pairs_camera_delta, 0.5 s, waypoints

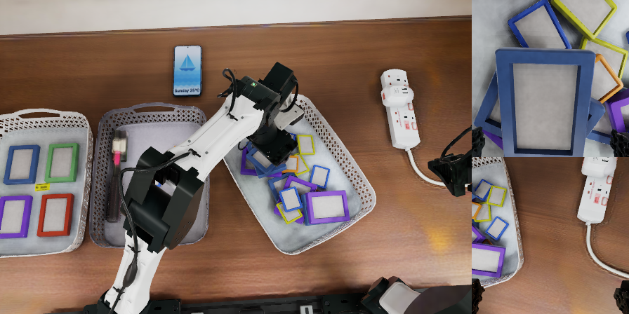R 394 6 685, -25 -19 95, 95 -23 20, 88. L 78 -23 894, 23 33 92, 67 63 -39, 84. Camera 905, -1 -36 -93

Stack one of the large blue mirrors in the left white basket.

R: position x=+0 y=+0 z=+0 rotation rx=-0.1 ry=+0.1 rz=+0.0 | L: position x=+1 y=+6 z=+18 rotation rx=-1.0 ry=-0.9 rz=+0.6 grip=-1
